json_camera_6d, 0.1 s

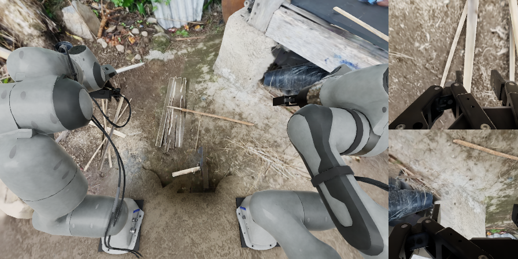R 336 -97 622, -2 -6 100, -100 3 -2, 88. L -459 -171 975, -2 41 91, -100 -2 -1, 40. Camera 903, 2 -44 -90
{"right": {"position": [0.336, -0.097, 0.622], "rotation": [0.025, 0.998, 0.058, -0.999, 0.026, -0.023], "gripper": 0.088}, "left": {"position": [-0.459, -0.171, 0.975], "rotation": [-0.016, 0.911, -0.412, -1.000, -0.022, -0.010], "gripper": 0.040}}

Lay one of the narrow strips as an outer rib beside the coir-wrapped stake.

{"right": {"position": [0.336, -0.097, 0.622], "rotation": [0.025, 0.998, 0.058, -0.999, 0.026, -0.023], "gripper": 0.088}, "left": {"position": [-0.463, -0.157, 1.018], "rotation": [-0.015, 0.895, -0.447, -1.000, -0.019, -0.004], "gripper": 0.040}}
